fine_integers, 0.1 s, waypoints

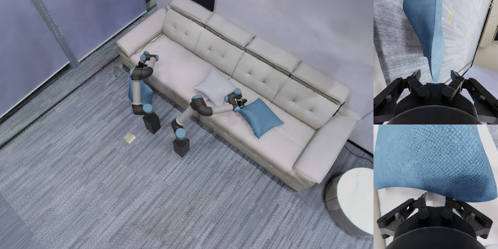R 733 -558 480, 12 -33 -94, -95 24 -21, 45. L 342 815 395, -72 9 -69, -69 -6 72, 85. Camera -813 -1030 2933, 35 30 -89, 64 -76 0
73256,-55803,47978,18024,-23954,5164,4524,34201,81490,39492,17985,-17569,-8607,8488

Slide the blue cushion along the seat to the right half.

72966,-59014,48009,17606,-24227,5209,4500,34214,81441,39496,17964,-17535,-8619,8500
